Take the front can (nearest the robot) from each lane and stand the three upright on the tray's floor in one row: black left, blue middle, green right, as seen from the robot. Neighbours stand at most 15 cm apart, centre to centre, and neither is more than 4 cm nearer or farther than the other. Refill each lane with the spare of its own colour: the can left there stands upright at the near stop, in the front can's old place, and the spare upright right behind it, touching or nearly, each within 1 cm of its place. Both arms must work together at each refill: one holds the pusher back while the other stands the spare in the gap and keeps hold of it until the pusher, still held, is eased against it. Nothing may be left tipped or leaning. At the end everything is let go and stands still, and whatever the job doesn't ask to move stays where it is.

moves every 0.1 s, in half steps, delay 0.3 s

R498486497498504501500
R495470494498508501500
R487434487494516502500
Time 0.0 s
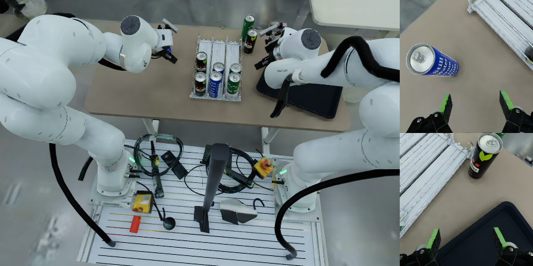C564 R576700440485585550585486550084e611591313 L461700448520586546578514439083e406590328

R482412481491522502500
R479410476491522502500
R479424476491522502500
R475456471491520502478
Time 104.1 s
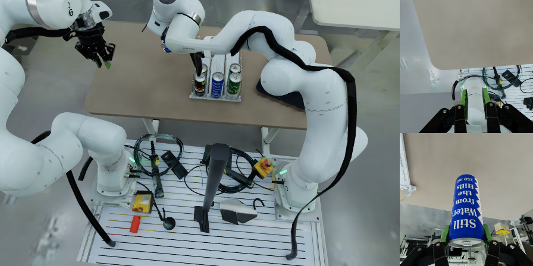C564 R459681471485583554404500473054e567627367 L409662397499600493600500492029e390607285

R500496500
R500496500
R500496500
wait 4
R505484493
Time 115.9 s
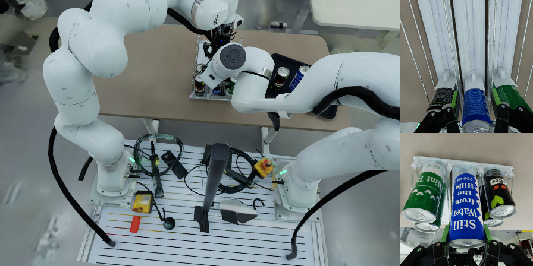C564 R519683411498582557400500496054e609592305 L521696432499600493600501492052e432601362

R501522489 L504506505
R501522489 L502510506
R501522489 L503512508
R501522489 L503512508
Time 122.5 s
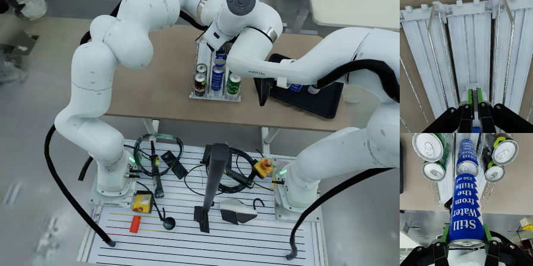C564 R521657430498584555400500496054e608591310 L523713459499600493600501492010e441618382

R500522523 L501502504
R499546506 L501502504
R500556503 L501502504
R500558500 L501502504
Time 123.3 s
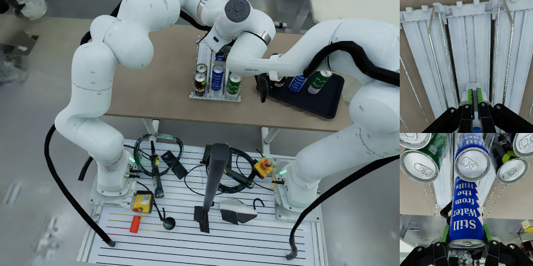C564 R522674440498584554400500496054e603592321 L523713460499600493600501492010e441618382

R498554504
R498532497
R496510488
R496488475 L499502486
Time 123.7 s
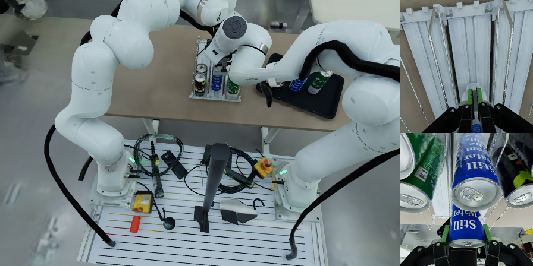C564 R522688439498584554400500496054e601592325 L524713460499600493600501492010e441618382

R498486466 L498502468
R500488459 L496502440
R497490454 L494502425
R496492460 L493502421
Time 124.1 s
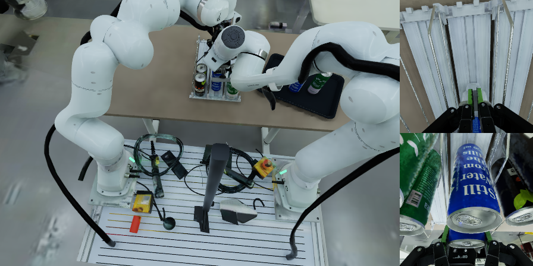C564 R521692435497584555400499496054e601592326 L523713459499600493600501491010e441617381

R496494470 L494500428
R500492487 L497500454
R500494497 L497500464
R497498500 L497500467
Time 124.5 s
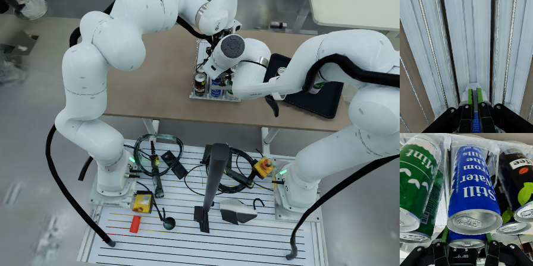C564 R520692427497584555400500496054e603592320 L522713445498600494600501491010e438610374

R497500500 L497500461
R496500501 L497500467
R497498502 L499500483
R497498502 L499500486
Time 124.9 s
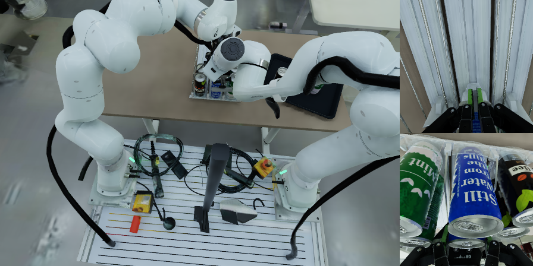C564 R520693425498584555400500496054e603591319 L522713437498600494600501491010e436606369

R497498502 L499500486
R497498502 L498500481
R497498502 L499500483
L498500484
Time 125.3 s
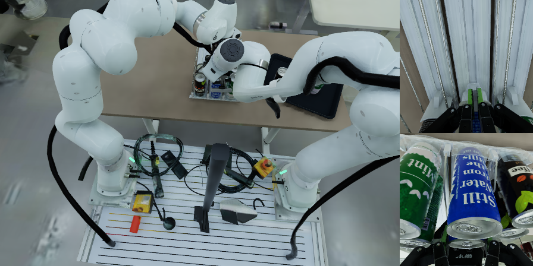C564 R520693425498583555400500496054e603591320 L521713434498600494600501491010e435604367

L498500484
L499500486
L500500490
L498500491
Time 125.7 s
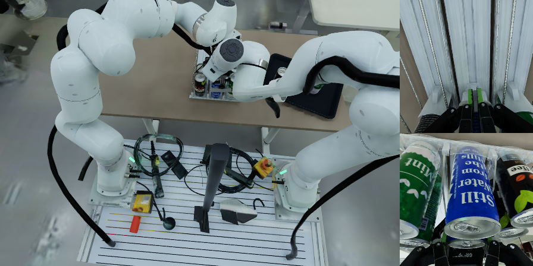C564 R520693425498583555400500496054e603592320 L521713431499600494600501491010e435603366

L498500491
L498500491
L498500491
L498500491
L498500491
L499500493
L499500493
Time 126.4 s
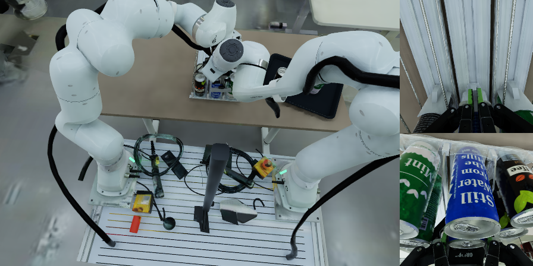C564 R520693425498583555400500496054e603592320 L521713431499600494600500491010e434603365

L499500493
L499500493
L499500493
L499500493
R501498502502500499514 L499498493497500500514
R501498502502500499508 L499494496497500500506
R501496502500500500508 L499492496497500500506
L504492502
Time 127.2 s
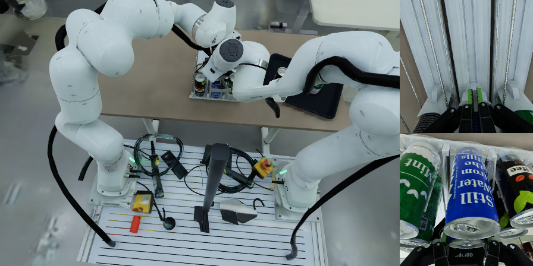C564 R520693425498583555400500496054e603592320 L521713431499600494600500491010e434603365

R500492484 L499482506
R500476477 L500472510
R502456468 L501450520
R503452462 L502438529
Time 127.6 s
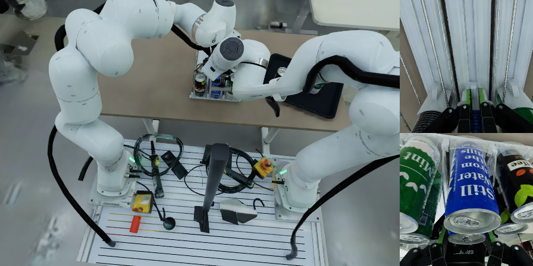C564 R520692426497583556400499496062e603591319 L521712430499600493600500492015e434603364

R503460465 L501438530
R504470466 L501444527
R508456455 L499442521
R510434439 L496432521
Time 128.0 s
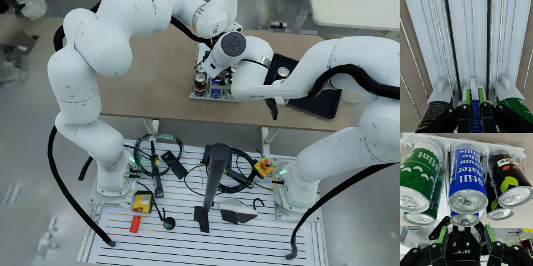C564 R519682422497583556400499496062e607591312 L521703433499600493600500492015e433602364

R512426432 L492412522
R513438439 L491402525
R508470465 L493420521
R504490479 L496452514
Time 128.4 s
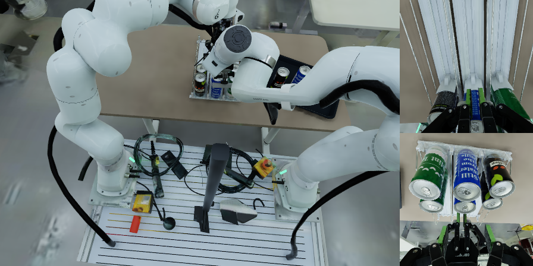C564 R520670413497582556400499496062e612592304 L521691436499600493600500492015e433602364

R501504489 L499476511
R501502489 L499476511
R503500488 L497474512
R503500488 L497478510
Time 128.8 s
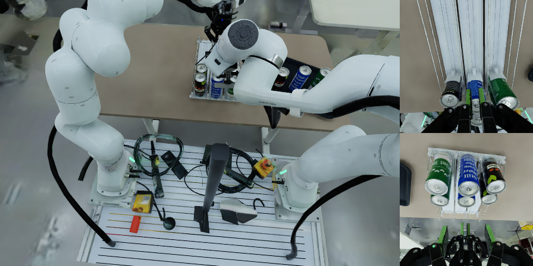C564 R521663408497583556400499496062e617593298 L520678439499600493600500492015e432601363

R503504490 L497488510
R501506492 L499488508
R501506492 L497484510
R501506492 L497480510
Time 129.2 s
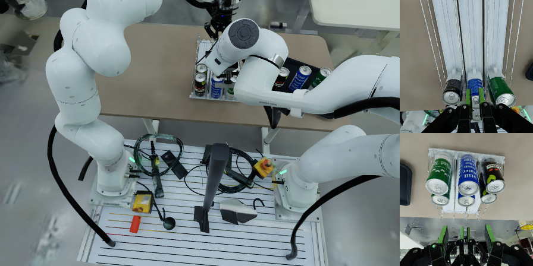C564 R521661407497583556400499496062e618593297 L520674440499600493600500492015e432601364

R501506492 L497484510
R502508493 L498492507
R502506496 L498496507
R503504498 L498494507
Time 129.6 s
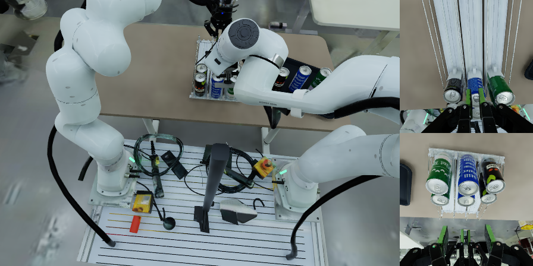C564 R521661407497583556400499496062e618593297 L520672440499600493600500492015e432602364

L498494507
L498494507
L498494507
L498494507
L499496506
hold
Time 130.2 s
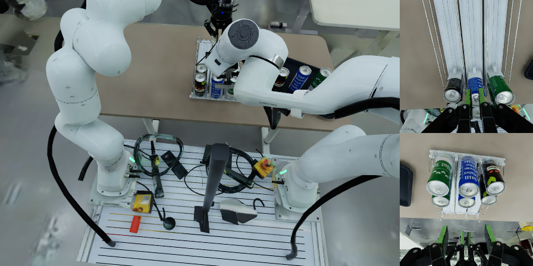C564 R522662406498583555400500496062e618593297 L520672440499600492600500492015e432602364

hold
hold
hold
hold
